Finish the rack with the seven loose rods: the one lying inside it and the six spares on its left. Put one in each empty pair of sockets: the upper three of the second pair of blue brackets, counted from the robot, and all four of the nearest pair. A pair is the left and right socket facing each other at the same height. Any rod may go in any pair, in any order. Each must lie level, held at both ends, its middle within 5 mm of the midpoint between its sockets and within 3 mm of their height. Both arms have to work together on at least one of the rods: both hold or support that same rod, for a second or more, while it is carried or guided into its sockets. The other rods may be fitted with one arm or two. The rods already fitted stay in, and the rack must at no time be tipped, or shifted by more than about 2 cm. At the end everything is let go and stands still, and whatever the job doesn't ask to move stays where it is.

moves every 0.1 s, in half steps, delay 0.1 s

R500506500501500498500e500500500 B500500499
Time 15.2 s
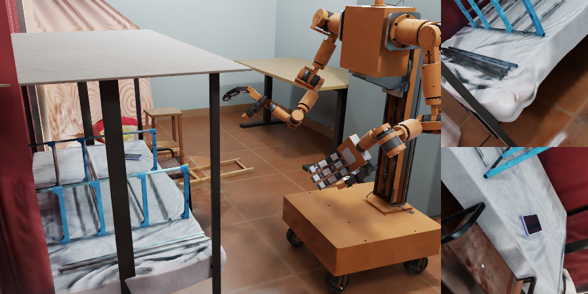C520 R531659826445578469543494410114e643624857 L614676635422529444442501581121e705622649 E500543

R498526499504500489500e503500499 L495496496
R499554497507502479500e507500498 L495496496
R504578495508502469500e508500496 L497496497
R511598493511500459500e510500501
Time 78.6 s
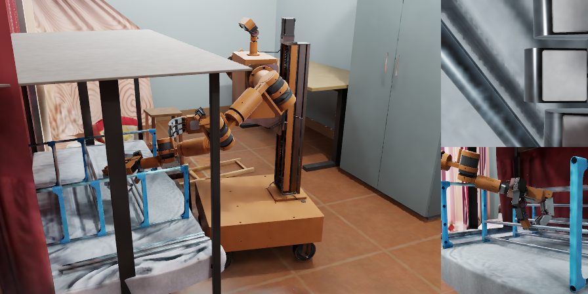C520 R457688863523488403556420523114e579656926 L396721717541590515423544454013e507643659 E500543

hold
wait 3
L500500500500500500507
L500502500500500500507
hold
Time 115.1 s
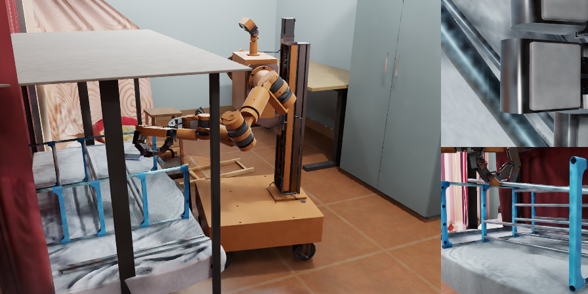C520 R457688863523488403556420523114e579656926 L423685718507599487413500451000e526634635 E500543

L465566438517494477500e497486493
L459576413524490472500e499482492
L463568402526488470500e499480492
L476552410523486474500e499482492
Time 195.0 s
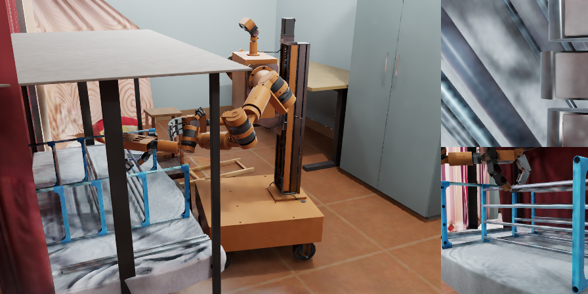C520 R457688863523488403556420523114e579656926 L404686696507600506415509448024e527632633 E500543

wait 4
L500500500498500500525
L500500502500500500525
L500500502502500500505
hold
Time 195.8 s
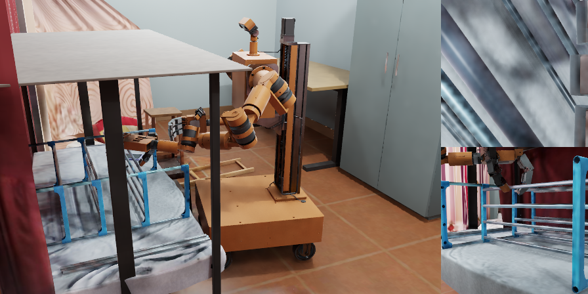C520 R457688863523488403556420523114e579656926 L405686696507600505415509448050e527632633 E500543

hold
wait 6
L500492500
L498482498
L496474497
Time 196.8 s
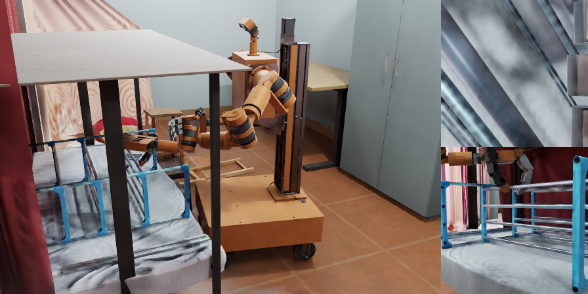C520 R457688863523488403556420523114e579656926 L405686696508600505415510448049e527631632 E500543

L496470499
L498462500
L498456498
L498448500497500504500
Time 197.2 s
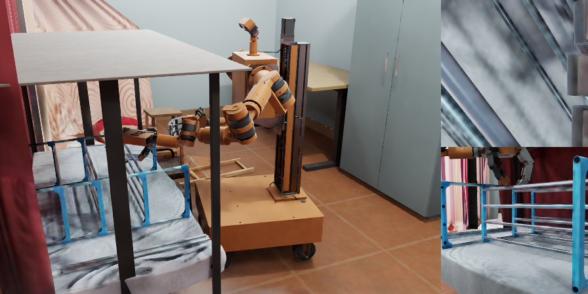C520 R457688863523488403556420523114e579656926 L404678695508600505415509448049e527626631 E500543

L500446500495500507500
L500446500494500509488e512492492
L500448500494500511488e513500494
L502472502
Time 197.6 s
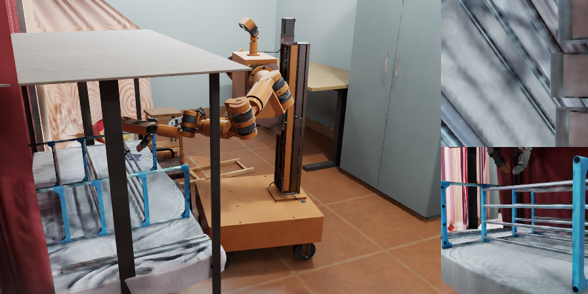C520 R457688863523488403556420523114e579656926 L403666695501600500415501447035e527621629 E500543

L500494500
hold
hold
L484504424507482497500e516498493
L463510251520442492500e549492477
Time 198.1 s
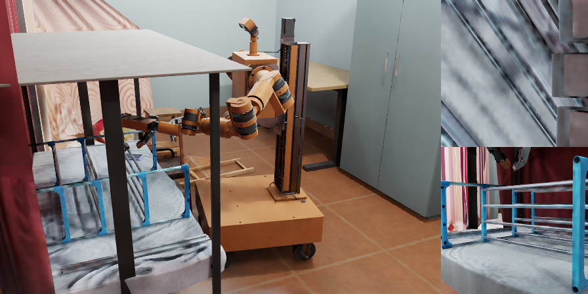C520 R457688863523488403556420523114e579656926 L403664693500600502416501446036e529621628 E500543

L474510298513454494500e538494481
L498502264515448497500e544490480
L511498254519446497500e546488480
L513504356506468499500e527494489
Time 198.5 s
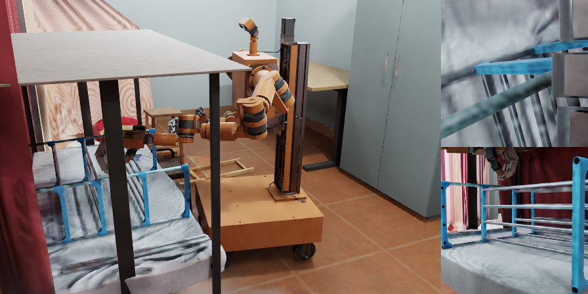C520 R457687864523488403556420523114e579656926 L399666643502599515443513419036e537620624 E500543

L504500480
L501502504
hold
hold
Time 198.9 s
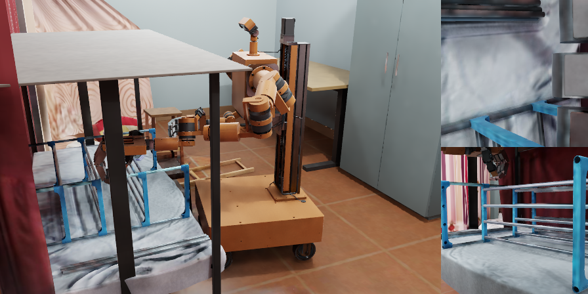C520 R457688863523488403556420523114e579656926 L401666631500599516451514414036e541618623 E500543

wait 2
L498506498e500502502
L499520485502496500500e497508504
L501538474502494500500e497516506
L503556464502492500500e497524507
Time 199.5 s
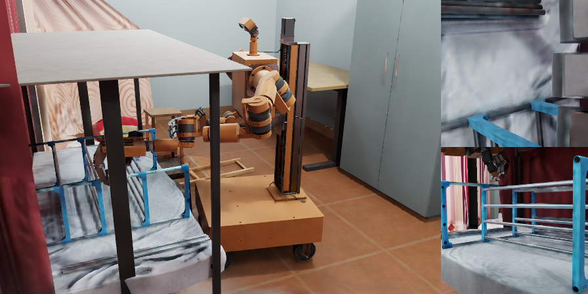C520 R457688863523488403556420523114e579656926 L401668629499598518452515414036e540620623 E500543

L506572458502492500500e494532511
L512584456502492500500e495536513
L520594459e497540516
L525598464500498500500e499544518
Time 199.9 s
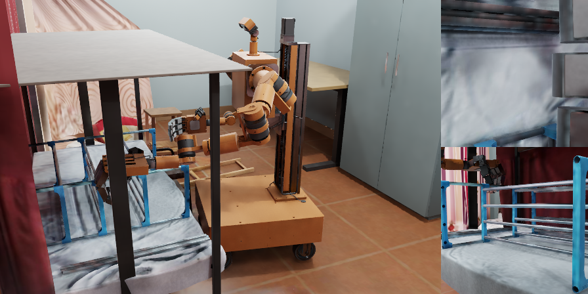C520 R457688863523488403556420523114e579656926 L402683620497598521457517411036e539626626 E500543

L531602473500500498500e501546518
L537602485501502496500e503544519
L543600496501506496500e505542519
L546594505501508496500e506540520
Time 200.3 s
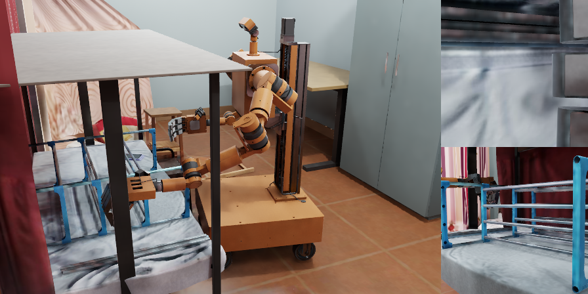C520 R457688863523488403556420523114e579656926 L409704616498597523457520412036e539636630 E500543

L545586511499508494500e509536518
L538570513501508494500e507530516
L532554514501506494500e506522511
L519532508e503512507
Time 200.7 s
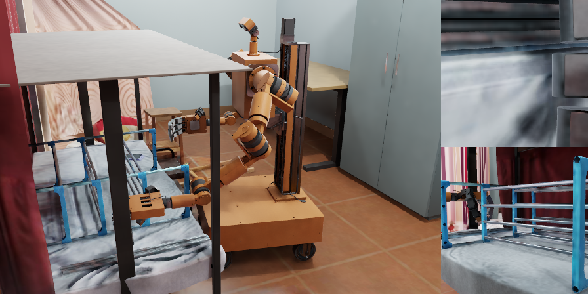C520 R457688863523488403556420523114e579656926 L419722618503597525453523415036e541642633 E500543

L507512503e500504502
hold
hold
hold
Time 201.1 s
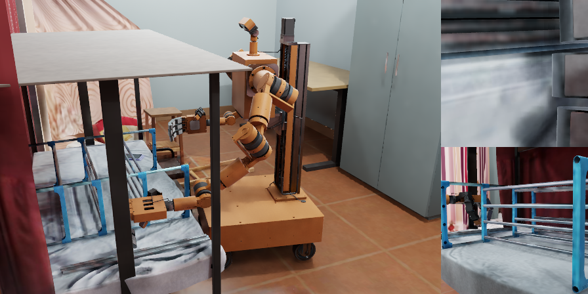C520 R457688863523488403556420523114e579656926 L420724619504597524453523415036e541644634 E500543

hold
L500502500
L498502502
L497502506
L499502506
L499502504
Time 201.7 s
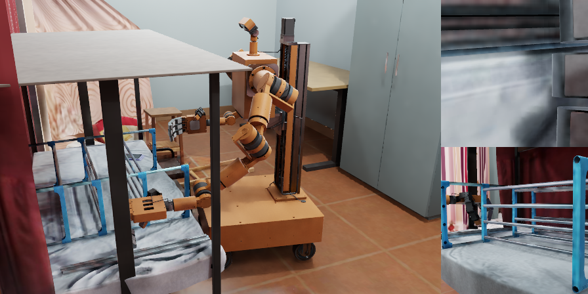C520 R457688863523488403556420523114e579656926 L420724619504597524453523415036e541644634 E500543

L500502502
L499502504
L499504504
L499504504
